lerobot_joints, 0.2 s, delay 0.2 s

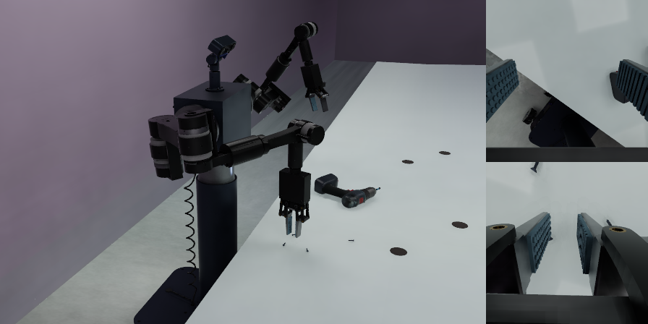R joints 6 47 -99 95 93 -16, 408 -228 51, 1 1 -100, 95 -30 1, 25. L joints -53 -8 -114 78 -124 119, 344 493 269, 29 -2 -96, 62 -76 21, 84. Torso joints 81. Base. Camera 753 -1744 853, -30 89 -34, 95 32 0
{"right_j1.pos": 5.9, "right_j2.pos": 46.7, "right_j3.pos": -99.3, "right_j4.pos": 94.7, "right_j5.pos": 92.7, "right_j6.pos": -16.1, "right_grip.pos": 29, "left_j1.pos": -52.7, "left_j2.pos": -8.3, "left_j3.pos": -114.0, "left_j4.pos": 77.7, "left_j5.pos": -123.7, "left_j6.pos": 119.5, "left_grip.pos": 100, "t1.pos": 81.0, "forward.pos": 0.0, "left.pos": 0.0, "turn_left.pos": 0.0}

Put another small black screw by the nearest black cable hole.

{"right_j1.pos": 4.9, "right_j2.pos": 41.4, "right_j3.pos": -106.5, "right_j4.pos": 94.3, "right_j5.pos": 92.8, "right_j6.pos": -29.1, "right_grip.pos": 33, "left_j1.pos": -52.7, "left_j2.pos": -8.3, "left_j3.pos": -114.0, "left_j4.pos": 77.7, "left_j5.pos": -123.7, "left_j6.pos": 119.5, "left_grip.pos": 100, "t1.pos": 81.0, "forward.pos": 0.0, "left.pos": 0.0, "turn_left.pos": -0.1}
